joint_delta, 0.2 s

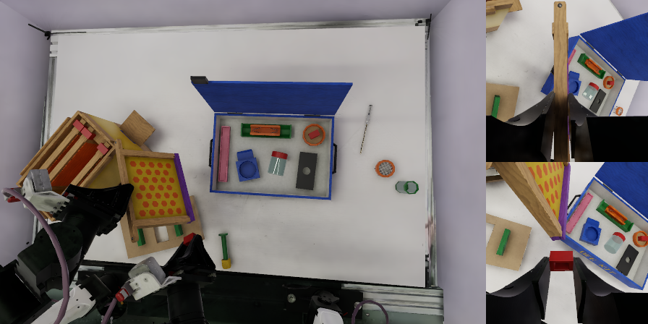R joints 78 79 82 -46 46 15, 190 -8 280, 81 33 -47, 50 -82 27, 25. L joints -42 79 96 -64 -29 -74, 295 118 322, 76 -1 -65, 45 -72 54, 14. Camera 327 -194 896, 5 13 -99, 4 -99 -13

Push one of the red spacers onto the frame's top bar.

R566502488613595414475 L495499505454470509486
